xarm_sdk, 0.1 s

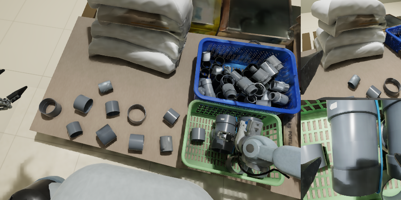R 333 -340 151, 33 -3 -94, -11 -99 -1, 101. L 297 447 524, 88 -39 -27, -40 -92 1, 101. Camera 107 -6 1026, 36 7 -93, 18 -98 0
right.set_servo_cartesian([333.5, -339.9, 150.7, -179.7, -19.6, -6.4])
right.set_gripper_position(850)
left.set_servo_cartesian([296.5, 446.6, 524.0, 177.9, -74.2, -21.4])
left.set_gripper_position(850)

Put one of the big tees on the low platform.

right.set_servo_cartesian([335.6, -340.7, 149.5, -179.7, -19.7, -6.6])
